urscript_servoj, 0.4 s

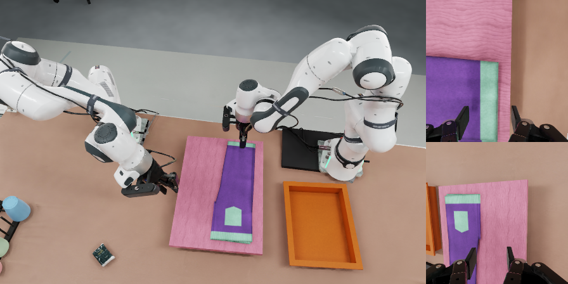R joints -66 51 110 -139 -39 130 64, 359 -167 290, -2 40 -92, 6 -91 -40, 45. L joints -68 6 -25 -143 7 148 -13, -23 64 106, 2 2 -100, -100 -6 -2, 60. Camera 854 64 1334, -57 -9 -82, -16 99 0
servoj([-1.1593, 0.8857, 1.9114, -2.4207, -0.6871, 2.2740, 1.1215]) # right
rq_move(127) # right
servoj([-1.1912, 0.1017, -0.4438, -2.5024, 0.1269, 2.5832, -0.2246]) # left
rq_move(86) # left

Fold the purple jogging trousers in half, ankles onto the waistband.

servoj([-1.1593, 0.8857, 1.9104, -2.4207, -0.6871, 2.2740, 1.1215]) # right
servoj([-1.1904, 0.1241, -0.4388, -2.5032, 0.1323, 2.6161, -0.2299]) # left
rq_move(84) # left
